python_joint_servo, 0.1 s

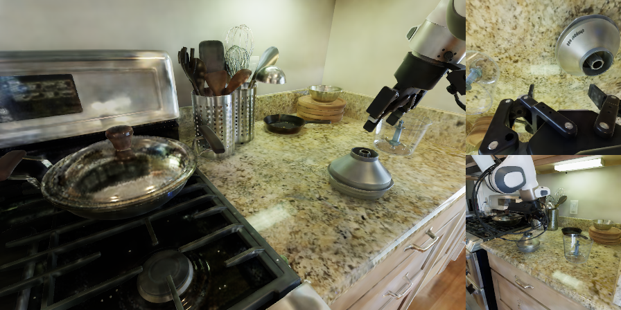R joints -11 -8 8 -155 12 165 -15, 483 -32 125, 31 2 -95, -1 100 2, 88. Camera 202 511 317, 78 -42 -46, -48 -88 -1
arm.servo_j([-0.198, -0.145, 0.148, -2.698, 0.205, 2.883, -0.261])
arm.gripper.move(0.088)

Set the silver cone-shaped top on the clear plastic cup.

arm.servo_j([-0.204, -0.194, 0.252, -2.777, 0.139, 2.948, -0.087])
arm.gripper.move(0.087)
